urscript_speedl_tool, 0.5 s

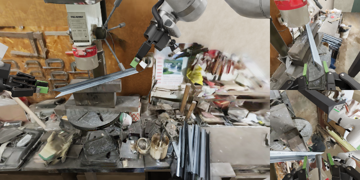R -3 270 569, -57 73 -36, 0 -45 -90, 46. L -333 322 480, 81 44 40, 44 1 -90, 36. Camera 893, 1 57 82, 100 -1 0

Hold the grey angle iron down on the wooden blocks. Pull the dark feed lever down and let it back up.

speedl(in_tool([-0.052, 0.002, 0.066, -0.01, 0.00, 0.00]), a=5) # right
rq_move(159) # right
speedl(in_tool([0.000, -0.039, 0.099, -0.01, 0.01, -0.01]), a=5) # left
rq_move(191) # left
